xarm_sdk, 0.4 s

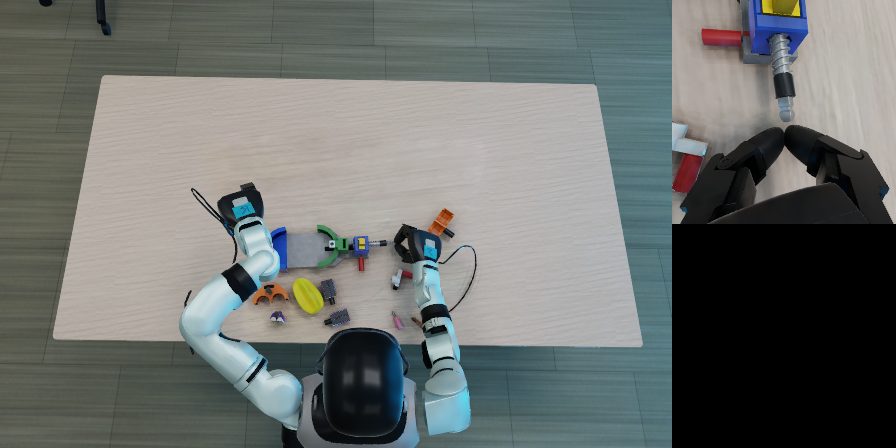R 372 -110 37, 23 51 -83, 96 0 27, 0, tips -9 80 122, -7 86 120, -47 42 56. L 351 232 256, -1 0 -100, 98 19 -1, 94, tips 19 25 124, 20 136 130, 46 40 54. Camera 59 57 1200, 30 0 -95, 3 -100 1
right.set_servo_cartesian([372.4, -110.2, 36.8, 162.2, -29.4, 99.1])
right.set_gripper_position(0)
right.move_thumb(-8.7, 79.7, 121.5)
right.move_index(-7.0, 86.2, 119.5)
right.move_middle(-46.9, 42.3, 55.6)
left.set_servo_cartesian([351.2, 232.1, 256.4, -179.3, -0.4, 100.7])
left.set_gripper_position(850)
left.move_thumb(18.7, 24.8, 124.2)
left.move_index(20.4, 135.6, 130.1)
left.move_middle(45.8, 39.6, 54.1)

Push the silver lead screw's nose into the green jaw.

right.set_servo_cartesian([370.1, -100.0, 39.2, 162.4, -29.0, 99.7])
right.move_thumb(-8.7, 79.8, 121.5)
left.set_servo_cartesian([351.2, 232.0, 256.5, -179.4, -0.4, 100.8])
left.move_index(20.5, 135.7, 130.1)
